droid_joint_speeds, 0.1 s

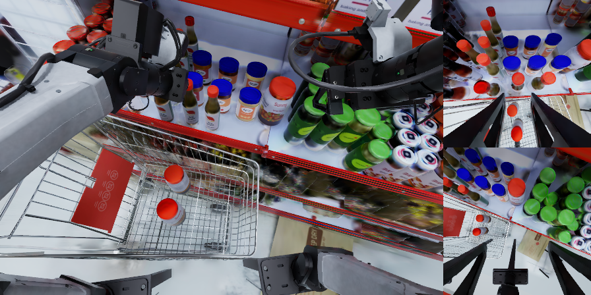R joints -12 78 97 -84 -7 -12, 277 -269 311, 45 2 -89, 2 -100 -1, 98. L joints -24 98 82 -30 1 0, 436 32 211, 63 -31 -71, -42 -91 1, 41. Camera 61 -9 583, 45 -11 -88, -12 -99 6

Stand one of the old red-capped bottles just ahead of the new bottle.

[0.00, 0.00, 0.00, 0.00, 0.00, 0.00, 0.00, 0.01, 0.11, 0.03, 0.09, 0.02, 0.00, 0.58]
